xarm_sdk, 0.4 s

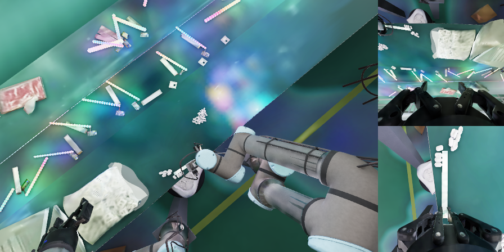R 220 -58 14, 0 -1 -100, 99 -11 0, 15. L 377 365 436, 49 1 -87, 1 100 1, 88. Camera 295 -32 1059, 9 -7 -99, -63 -77 0
right.set_servo_cartesian([219.5, -58.4, 13.9, -179.9, 0.4, 83.5])
right.set_gripper_position(146)
left.set_servo_cartesian([376.9, 365.0, 435.7, 179.1, 29.0, 178.8])
left.set_gripper_position(850)

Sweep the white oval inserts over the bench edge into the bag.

right.set_servo_cartesian([219.8, -58.3, 16.8, -180.0, 0.9, 83.5])
right.set_gripper_position(0)
